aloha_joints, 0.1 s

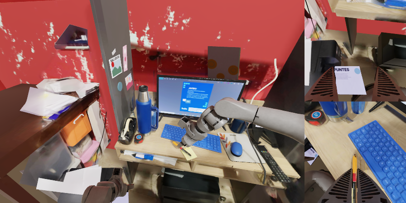R joints 8 -54 -74 -104 86 -61 -17, 542 -131 26, 30 25 -92, 64 -77 0, 12. L joints 68 0 1 -101 1 55 0, 421 219 -204, 47 -1 -88, -2 -100 0, 119. Base. Camera 49 25 656, 85 1 -53, 1 -100 -1
[1.182, -0.002, 0.020, -1.761, 0.015, 0.960, -0.005, 0.99, 0.147, -0.950, -1.285, -1.819, 1.500, -1.060, -0.295, 0.10, 0.000, 0.000, 0.000]

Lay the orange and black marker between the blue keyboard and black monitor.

[1.182, -0.002, 0.020, -1.761, 0.015, 0.960, -0.005, 0.99, 0.172, -0.956, -1.289, -1.826, 1.452, -1.077, -0.218, 0.00, 0.000, 0.000, 0.000]
